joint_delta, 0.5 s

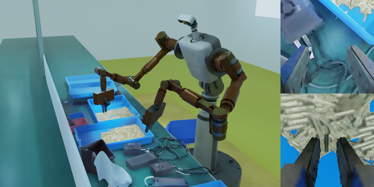R joints 164 -83 -86 -68 10 117 -102, 558 -264 22, 0 1 -100, 90 43 1, 13. L joints 10 38 -31 -119 -68 80 -27, 450 317 132, 20 -25 -95, -77 -64 1, 30. Camera 976 1612 848, -33 -88 -34, -94 35 0

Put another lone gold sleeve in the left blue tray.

R499500497499499495501487 L500500500500500500500501
